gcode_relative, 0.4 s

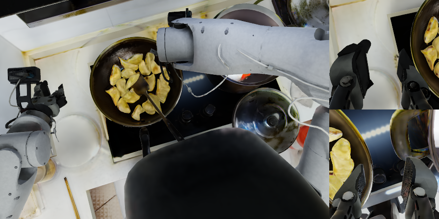R 458 -146 243, 20 -23 -95, -29 -94 16, 44. L 465 268 293, 73 -16 -67, -21 -98 0, 29. Camera 185 17 995, 18 -5 -98, -30 -96 0

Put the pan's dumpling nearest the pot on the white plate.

T1 G91 G1 X0.3 Y62.0 Z-59.4 A-1.8 B3.2 C-4.6 S45.2
T2 G91 G1 X0.0 Y0.0 Z0.0 A0.0 B0.0 C0.0 S29.8
